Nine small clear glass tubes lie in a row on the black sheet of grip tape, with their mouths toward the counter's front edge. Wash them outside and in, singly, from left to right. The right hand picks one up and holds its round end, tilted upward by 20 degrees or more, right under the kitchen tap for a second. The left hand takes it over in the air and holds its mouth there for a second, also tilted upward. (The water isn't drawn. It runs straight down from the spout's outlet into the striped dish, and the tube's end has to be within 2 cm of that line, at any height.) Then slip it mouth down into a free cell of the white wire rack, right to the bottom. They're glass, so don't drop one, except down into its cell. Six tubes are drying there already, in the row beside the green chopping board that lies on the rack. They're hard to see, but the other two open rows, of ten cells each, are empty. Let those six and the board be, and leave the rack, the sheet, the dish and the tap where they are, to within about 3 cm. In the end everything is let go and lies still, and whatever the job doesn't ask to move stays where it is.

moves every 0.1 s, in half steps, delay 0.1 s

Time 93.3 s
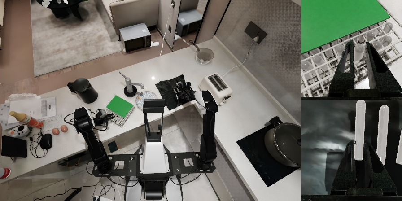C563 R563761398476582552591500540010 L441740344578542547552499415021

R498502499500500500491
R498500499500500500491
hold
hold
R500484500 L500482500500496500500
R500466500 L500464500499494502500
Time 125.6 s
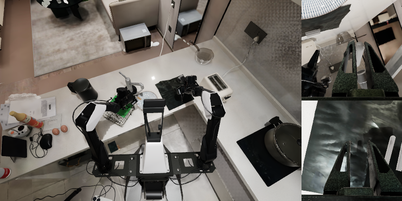C563 R561737398464575556586505550020 L481727382546557568440464571010

R558518523490522490500
R549518518492520493500
R544518515492518493500
R535520510494514494500
R528520511496510495500
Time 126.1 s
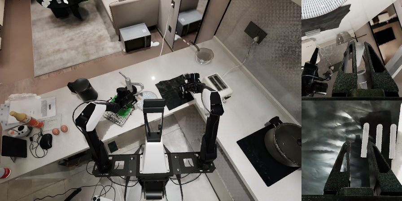C563 R572740403478581555594502535020 L481727382546557568440464571010

R519520506497508496500
R514520503496506498500
R509520500
R509520500
R506520501 L500500500521526532491
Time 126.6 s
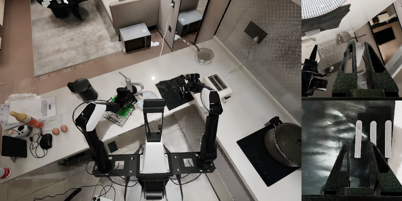C563 R574744404481582554595501532020 L481727382546557568440464571010

R506518501 L498500499542554564491
R505518498 L501500498548560572491
R505518498 L501500498548560572491
R505512498 L501500498547562573491
R504506500 L502500496547562573491
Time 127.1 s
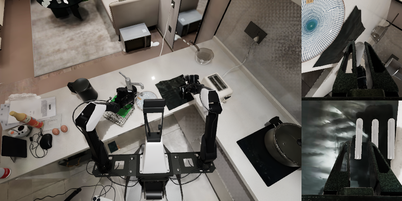C563 R574747404481582554595501532020 L481727382545557569510420560010

R506502501 L502500496548562572491
R506502501 L501500498548562572491
R506502501 L501500498549562572491
R506502501 L500500500549562572491
R506502501 L501500498548562572491
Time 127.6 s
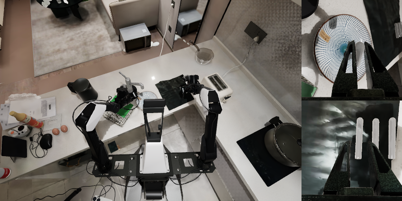C563 R574748404481582554595501532020 L481727382545557569581442495010

R507502499 L499500497547560573491
R506500501 L483494486530536541491
R504500500 L466486475511514508491
L450480466506508501491
L442478464508508502491
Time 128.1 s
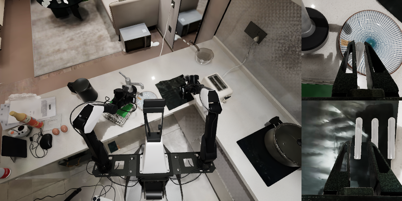C563 R575748404482582554595501531020 L477726379548556568587483453010

L440482460509508500491
L440488460509508500491
L438494459508508502491
L437494461508508502491
L436496463508506502491
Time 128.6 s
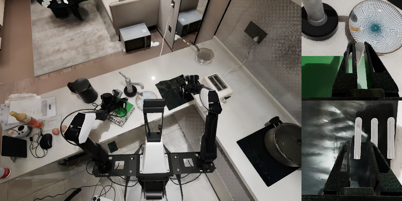C563 R575748404482582554595501531020 L464722369554551567581488443010

L436498463510504503491
L435500460510506503491
L435500460508506502491
L436502463507504504491
L436504463507504504491
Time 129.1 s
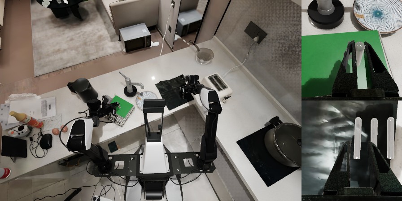C563 R575748404482582554595501531020 L450721360560546566576494435010

L441506466505504503491
L446508470504502502491
L456510476503502499491
L461512479502500501491
L469514481500500500491
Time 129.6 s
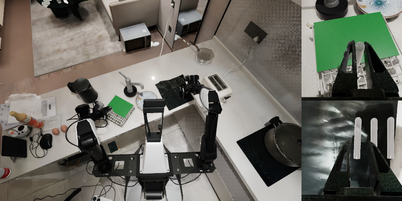C563 R575748404482582554595501531020 L438722352563542565572501430011

L475512484501502498491
L481514489
L486516492496500498491
L493514496
L498514499499502497491
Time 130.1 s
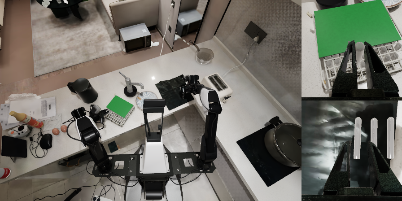C563 R575748404482582554595501531020 L434725348564542564570501429011

L501516498
L503518499498504499491
L504518497
L505516498
L505510498
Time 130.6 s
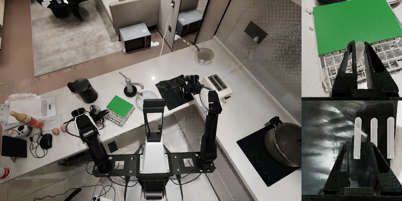C563 R575748404482582554595501531020 L433728349565542563569502428011

L504506497
L503504499
L503504499
L503504499
hold
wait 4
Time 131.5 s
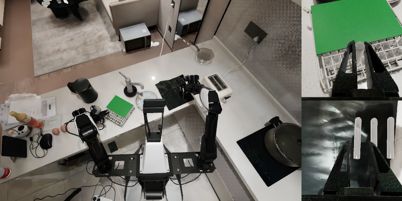C563 R575748404482582554595501531020 L433729348566542563569501427011

hold
L500502500498502499491
L503504499
L502506501499502497491
L502506501
L500510500500504500491
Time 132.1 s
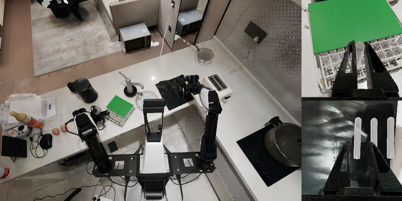C563 R575748404482582554595501531020 L434730348566542562568500427011

L501510498
L500512500
L500514500501504498491
L502510501
L502504501
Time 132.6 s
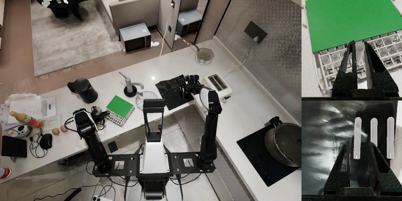C563 R575748404482582554595501531020 L433733348568542560566501425011

hold
hold
hold
R503514495 L500504500
R504528489 L500508500
R505536487 L501512498498502499491
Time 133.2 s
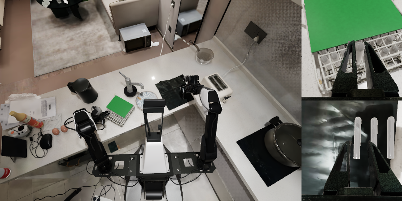C563 R575749404482582554595500531020 L434734348568542560566501425011

R503534490 L501514498
R500532496 L500512500
R499530497 L500512500500502500491
R499526497 L501512498
R499522497 L500512500500502500491
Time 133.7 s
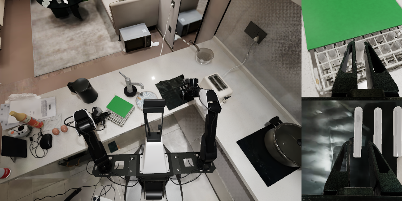C563 R576756402482582555595500530020 L434737348569542559565500424011

R501514498 L500508500
R500514500 L500508500
R500516500 L500508500500502500491
R498514499 L500506500
R499516497 L500506500
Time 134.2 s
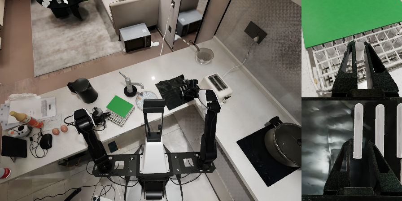C563 R576758402483582555595500530020 L434739348570542558564500423011

R498518499 L500508500500502500491
R498514499 L500508500
R499510497
R498504499
hold
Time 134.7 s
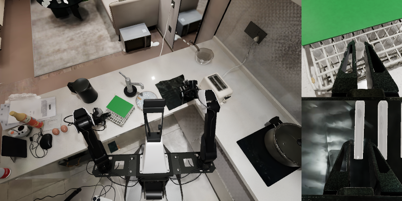C563 R576761402482582554595500530020 L434740348570542557563500423011

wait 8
R500502500500500500480 L501500498500500500521
R500500500500500500480 L501500498500500500521
R500500500500500500490 L500500500500500500515
R500500500500500500491
R500500500500500500491
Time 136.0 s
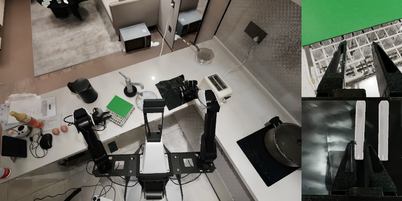C563 R576761402482582554595500530010 L434740348571542557563500422030

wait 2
R500484500 L500482500500496500500
R500466500 L500464500500494500500
R496442498 L506444506500488500500
R492420502504498500491 L511434513497480496500
R470420500509490505491 L532446524495480493500
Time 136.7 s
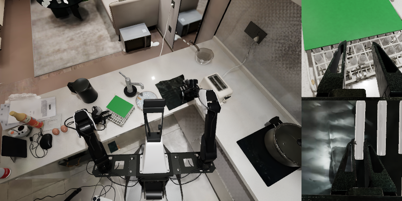C563 R576756401482583552595501531010 L435733349568541561569494427030

R449432493511482508491 L554464530488480484500
R433454484511478508491 L567478532485482478500
R430464482513476509491 L572484530485482478500
R426472480512474511491 L573488533485484478500
R426474480510476510491 L574490531484484475500
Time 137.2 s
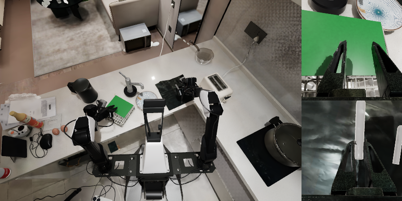C563 R563745399468577555589504546010 L447727358560541569580472447030

R426478480510476510491 L572494535483484473500
R425478479512474511491 L572498535482484474500
R427482479512474511491 L571500537482484474500
R425484479510474510491 L571498537482484474500
R426486480510474510491 L570500538482484474500
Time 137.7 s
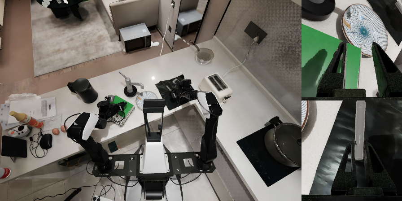C563 R546742394450569553576506565010 L463727366556541572578446469030

R425488479509474512491 L570498538480482473500
R426496478508476511491 L567500536481482476500
R426498478509476509491 L563498534483484477500
R426498478510474510491 L555502528485488481500
R426496478510474510491 L546500525488490484500
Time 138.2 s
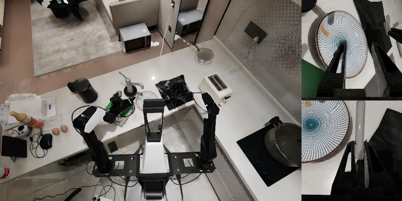C563 R529739390433558546560505580010 L478727375553541574567426492030

R431498481509476509491 L536500522491490488500
R434496482507478508491 L531498519492490489500
R443496487505482507491 L524500515494492490500
R450496487505484507491 L520500513493494492500
R460498490506486506491 L517500511495494493500
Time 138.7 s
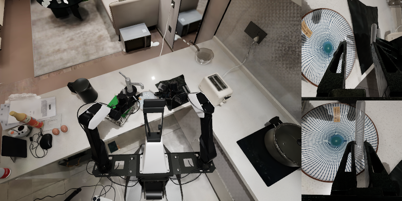C563 R514738385422550536543503590010 L486728380552542575559420504030

R466498491504488505491 L515496510497494494500
R472498494503492504491 L513500509496494495500
R474496493503492504491 L512498511496496495500
R478496495504492502491 L512498511496496495500
R480498496504494502491 L512498511497494494500
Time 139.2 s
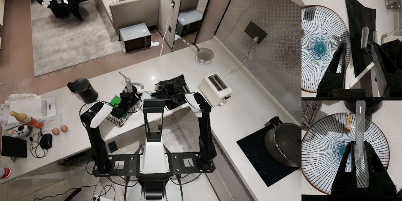C563 R507737383417547531536501593010 L489728382551542575555417510030

R482498495501494503491 L508498507
R481500492501494503491
R482498495501494503491
R481498494501494503491
R488498498
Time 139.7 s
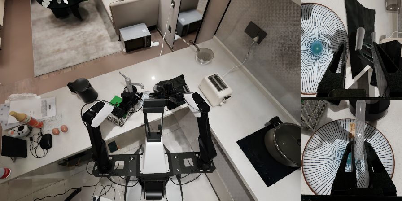C563 R504737382415544528531501595010 L491728382551543575553416512030

R493498496
R497498496
R496498498
R496498498
R496498498
R497498496
hold
hold
R498496499
R498496499
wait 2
L503504506
L507508513
L508510514
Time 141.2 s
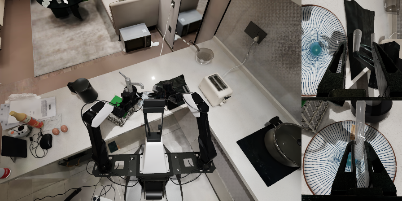C563 R503737382414544527530501595010 L491728383550542576553416512030

L508512514
L507510513
L505510512
L506512510
L506512510
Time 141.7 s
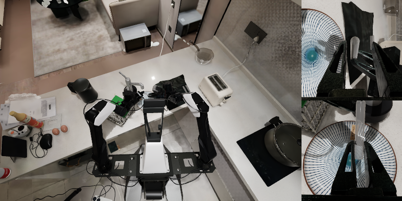C563 R502737382414544527530501595010 L493729386550541576552416511030

L506512510
L503512511
L501510507
L498508504
L497506501
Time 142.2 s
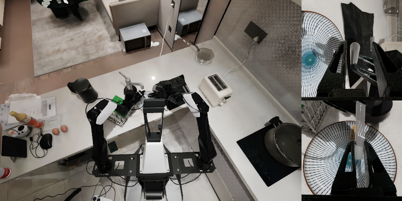C563 R502737382414544527530501595010 L494730388550541576552416511030

L497506501
L497506501
L497506501
L497506501
L498506499
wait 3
L500502500499500502471
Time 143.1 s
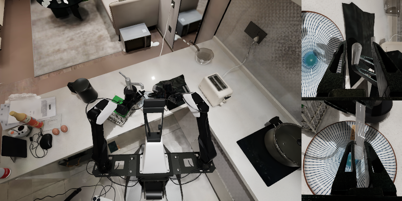C563 R502737382414544527530501595010 L494730389550542576553416512030

L500500500500500500471
L500500500500500500484
L500500500500502500491
L500500500500502500491
L500498500500500500491
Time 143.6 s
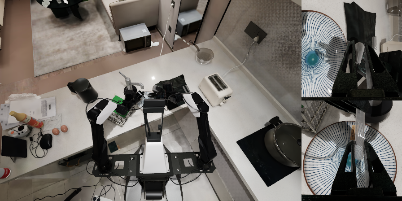C563 R502737382414544527530501595010 L494731388550543575553416512010

hold
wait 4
R500500500500500500514
R500500500500500500513
R500500500500500500510
hold
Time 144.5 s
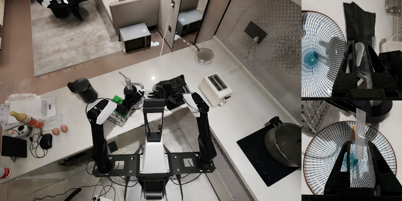C563 R502737382414544527530501595019 L494731389550543575553416512010

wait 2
R515492494
R528484490
R553476495501506498500 L484496491492496498491
R571474500499510497500 L468494483484492496491
R580478512497516494500 L454482480479490493491
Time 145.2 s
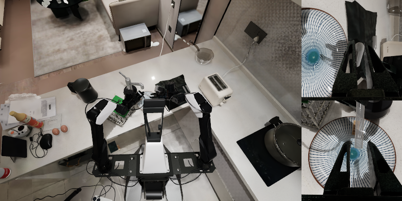C563 R508735380415545527531502595020 L493731387550545574552416516010

R583484520493522492500 L448480478475488491491
R581492523491526491500 L447480476475488491491
R580496525492526489500 L447480476477488492491
R579498527492524489500 L466486486471472470491
R579500530492526489500 L486490497463456450491
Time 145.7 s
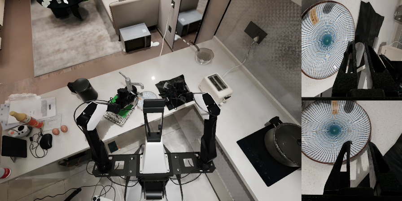C563 R526734384424553538547505588020 L481728381546557568539418542011

R579500530491528488500 L497498501462454445491
R578500529490526490500 L499500502464454444491
R579500531491526491500 L499500502464452444491
R579500534492528489500 L500500500463452443491
R577502530491528488500 L500500500462454445491
